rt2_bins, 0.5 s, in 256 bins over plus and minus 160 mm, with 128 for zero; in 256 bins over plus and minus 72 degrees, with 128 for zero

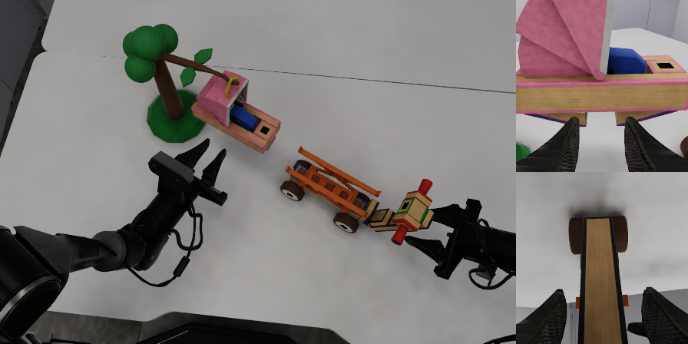R 314 -282 135, 29 68 -67, -91 42 3, 48. L 396 105 160, 91 -39 -15, -39 -92 0, 29. Camera 108 -23 870, 34 5 -94, 15 -99 0

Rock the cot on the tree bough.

0 100 82 178 107 105 116 129 128 128 128 128 128 128 178
